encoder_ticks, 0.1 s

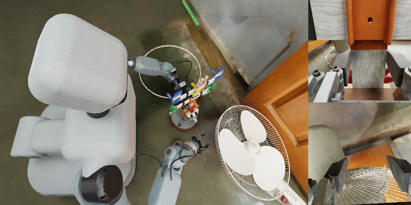R joints 147 -47 137 114 -101 8 -47, 461 -16 281, 70 36 -62, -26 93 24, 57. L joints 71 -53 -22 -68 -45 -32 72, 401 205 292, 48 -88 6, -88 -48 0, 44. Camera 159 -190 1290, 1 38 -93, 100 -3 0
3715,1512,3610,3346,896,2144,1511,57,2853,1447,1796,1277,1539,1679,2866,44

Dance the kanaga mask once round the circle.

3715,1512,3610,3346,896,2144,1511,58,2848,1442,1799,1285,1539,1675,2869,0
